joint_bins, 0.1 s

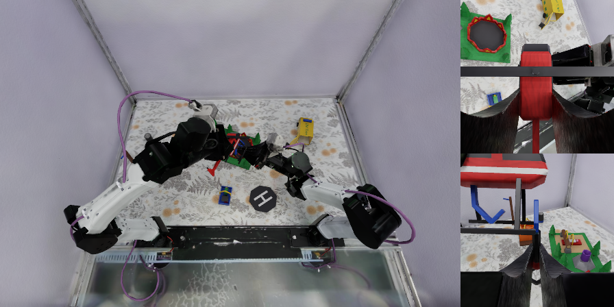R joints 36 76 26 65 -29 8, 254 -14 270, 39 89 24, 92 -40 0, 9. L joints -54 71 88 -48 -13 -38, 213 35 362, 69 -54 -48, -36 -83 42, 34. Camera -170 14 965, 51 2 -86, 0 -100 -2

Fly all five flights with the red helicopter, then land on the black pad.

129 127 128 127 129 128 0 128 128 128 128 128 128 0
